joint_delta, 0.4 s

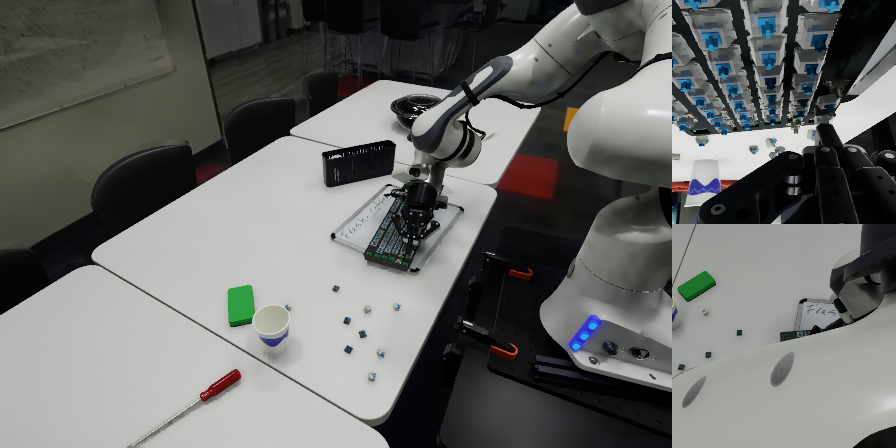R joints -85 61 41 -119 -13 126 -130, 366 -146 55, -12 74 -66, -99 -10 7, 2. Camera 154 567 689, 41 -68 -60, -87 -50 -2

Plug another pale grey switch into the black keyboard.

R505504501501502505507498
